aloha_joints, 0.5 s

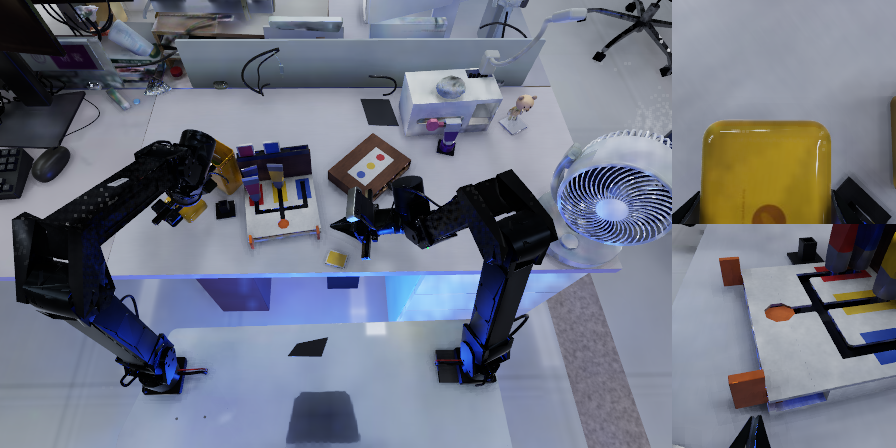R joints 20 108 38 35 -56 -32, 301 -37 48, 12 93 -34, 99 -13 0, 0. L joints -13 94 67 -47 -26 -62, 348 295 87, 29 36 -89, 79 -61 1, 58. Camera -121 -16 832, 48 -2 -88, -3 -100 1
[-0.222, 1.637, 1.173, -0.829, -0.449, -1.081, 0.67, 0.344, 1.884, 0.663, 0.610, -0.977, -0.565, 0.00]

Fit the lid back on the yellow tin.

[-0.326, 1.852, 1.679, -1.183, -0.487, -1.213, 0.56, 0.344, 1.884, 0.663, 0.610, -0.977, -0.565, 0.00]
